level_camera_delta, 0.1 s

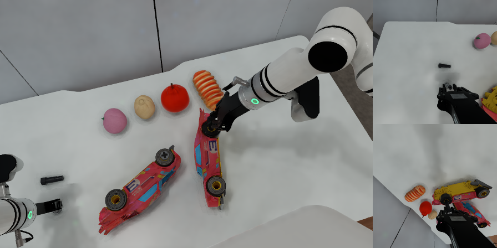R 64 593 312, -42 90 12, -23 2 -97, 20. L -323 700 132, -7 96 26, 96 -1 28, 31. Camera 748, 0 89 45, 100 0 0

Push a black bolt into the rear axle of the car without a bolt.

R506507500501501504480 L500500500500500500501
